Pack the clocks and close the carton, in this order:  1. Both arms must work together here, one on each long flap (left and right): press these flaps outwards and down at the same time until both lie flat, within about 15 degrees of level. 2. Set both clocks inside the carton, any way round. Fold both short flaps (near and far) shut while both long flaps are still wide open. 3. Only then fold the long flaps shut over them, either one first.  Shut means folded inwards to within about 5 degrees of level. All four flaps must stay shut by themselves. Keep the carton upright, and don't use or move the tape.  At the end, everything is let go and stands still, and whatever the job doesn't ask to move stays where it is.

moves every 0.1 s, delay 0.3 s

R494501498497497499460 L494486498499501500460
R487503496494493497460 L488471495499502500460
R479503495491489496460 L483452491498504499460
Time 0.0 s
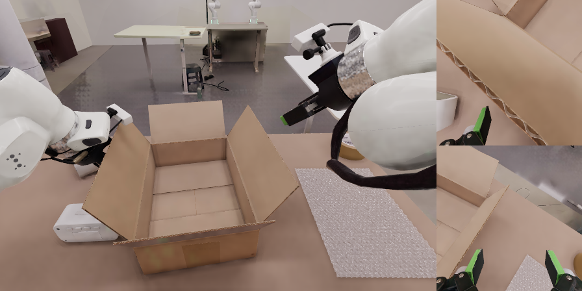C535 R542561367473568568581478554085e601493221 L428603362515590542582512444084e385486243

R477503496490488496460 L484446488497505499460
R475505495489486496460 L491444488496506499460
R475505494489486496460 L498444488496506500460
R477506495488486495460 L517450487495507499460
R479507496489486495464 L531455487495507499470
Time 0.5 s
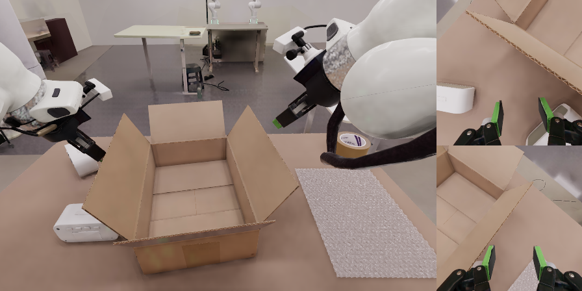C535 R533563364468578554569481569050e603492227 L421584358518591538579510439046e377488228

R478509496488486495472 L547472488495507499480
R478512495489486495481 L553484489496506500489
R480512496490488496490 L547510488496506499500
R483512497492490497500 L537524486496506499500
R489509498494492498500 L517529488497504499500
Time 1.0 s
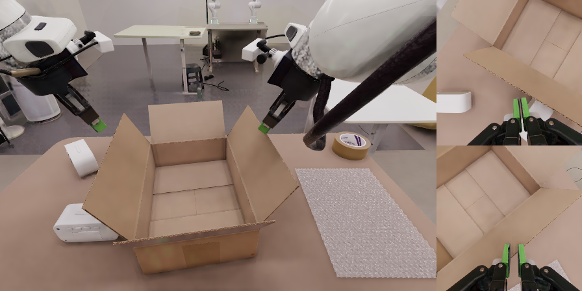C535 R522568360466590527548491588006e601489240 L435562352523593529570504429001e373490223

R491506498495495498500 L509523492
R496502499498497499500 L502510497
R498500500 L502503499
L501498501
hold
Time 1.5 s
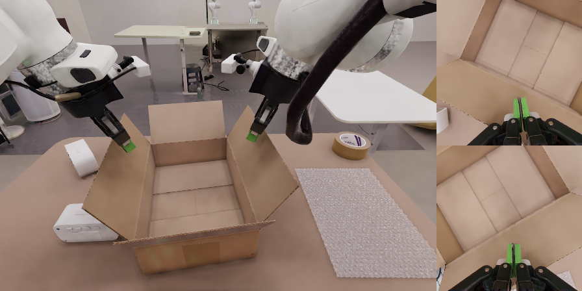C535 R516573358468594512534500594000e596488249 L448572346526594522565500424001e375488229

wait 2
R509506501 L486505498
R519513503 L472511496
R528518504 L462517493
R528517504 L464518492
R525520503 L469526493
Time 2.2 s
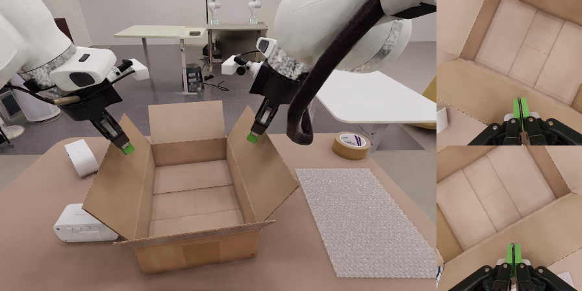C535 R518575359468594511533500594000e596488250 L445574346526594522565500424001e375489228

R523525504 L472531495
R517529503 L481537496
R512530503 L487538497
R505524502 L495533499
R503519502 L500526501
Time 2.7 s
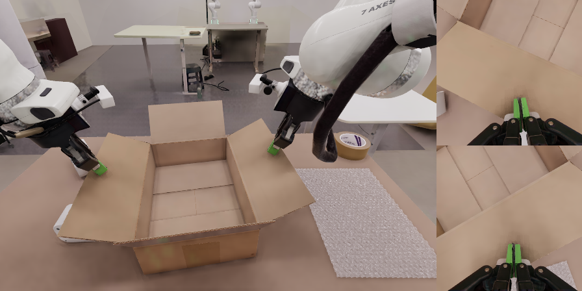C535 R531586360468594511533500594000e598489249 L429586342526594522565500424001e370490223

R501508501 L501511501
R500503501 L500503500
hold
hold
hold
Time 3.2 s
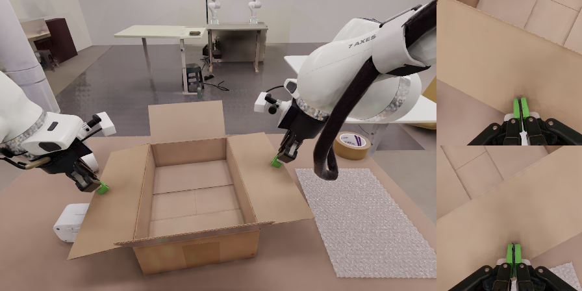C535 R534595361468594512533500594000e596489252 L426599342526594523565500424001e372489228

hold
R503485496500497503500 L498493498500507500540
R506470491500494505500 L496486496500513500540
R511457474501490508500 L487482491499517500540
R514458462502487508500 L481484486499520500540
R514467455502488508500 L477493482499522500540
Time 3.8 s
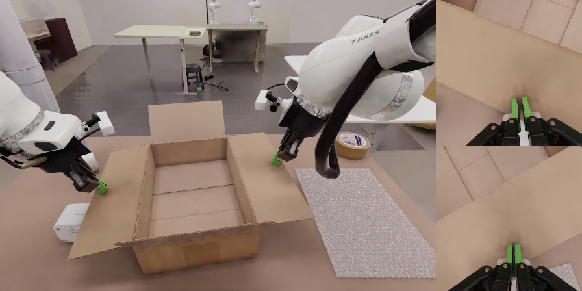C535 R534592360466593511531500595000e598489250 L426597341527594521560501420009e370490226

R513472457501490507500 L476499482500522500540
R510481467501493504500 L478507484500520500540
R508487476501496502500 L480509485500518500533
R504496490 L485509489500513500524
R501500497 L489507492500509500515
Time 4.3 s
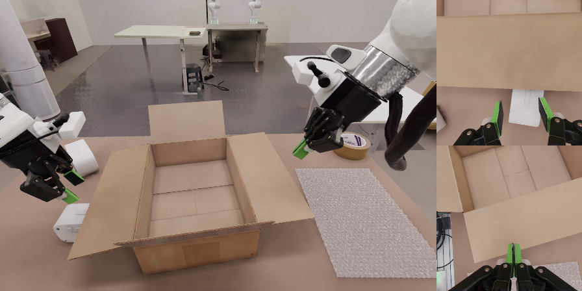C535 R540573342451587505511500599000e615494230 L416593333533594509525500403056e360494219

L495504496500505500505
L498501499
hold
hold
hold
